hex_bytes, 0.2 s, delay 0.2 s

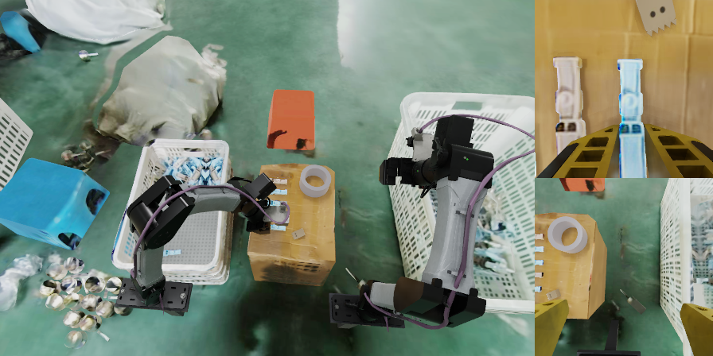R 360 642 404, 3 89 46, 100 1 -7, 94. L 13 939 392, 40 91 -4, -6 -1 -100, 18. Camera 1252, 1 85 53, 100 -1 0

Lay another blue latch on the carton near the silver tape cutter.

8008008008008008000007F580580080080E8029C8
